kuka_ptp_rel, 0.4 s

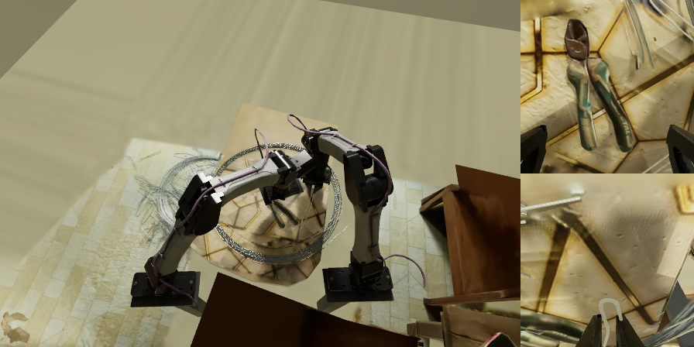R joints 16 120 85 -69 -7 32, 312 -196 59, -26 5 -97, -28 -96 2, 9. L joints -57 130 115 -67 -8 -75, 275 -73 106, 19 -2 -98, 31 -95 8, 81. Camera -178 -7 983, 53 0 -85, -2 -100 -2

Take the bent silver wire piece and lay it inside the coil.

R: PTP_REL {A1 -0.46, A2 1.03, A3 -2.25, A4 3.10, A5 0.12, A6 -0.58}
R: GRIP(0.0)
L: PTP_REL {A1 1.28, A2 3.27, A3 5.25, A4 -3.96, A5 2.85, A6 -3.45}
L: GRIP(82.0)
